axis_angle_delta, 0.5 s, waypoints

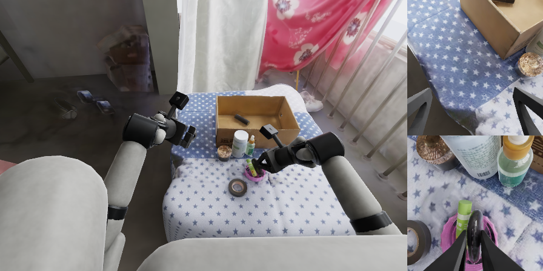R 473 -138 43, 33 51 -79, 58 -78 -25, 14. L 545 118 135, 61 -41 -67, -57 -82 -2, 89. Base. Camera 65 62 597, 70 -2 -71, -2 -100 1

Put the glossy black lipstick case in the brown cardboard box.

right position: 0.0 -0.1 0.0; rotation: -0.41 0.88 0.24 0.2; gripper: 0.8
left position: 0.0 0.0 0.0
base: 0.0 0.0 0.0
